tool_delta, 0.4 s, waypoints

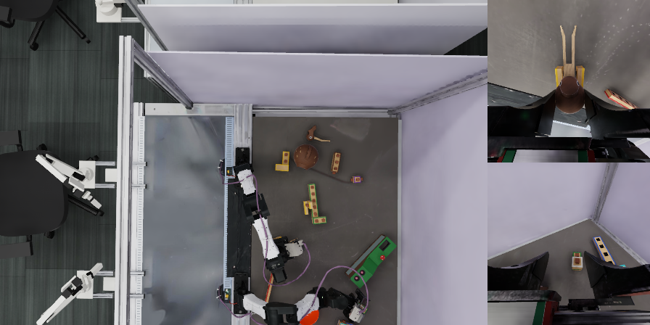R 499 1884 -622, 89 13 -44, -45 7 -89, 77. L 106 1926 -357, 31 94 14, 33 3 -94, 54. Camera 2009, -3 100 2, 100 3 0

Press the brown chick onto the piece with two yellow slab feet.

R450515497495490495499 L510502500498510498459
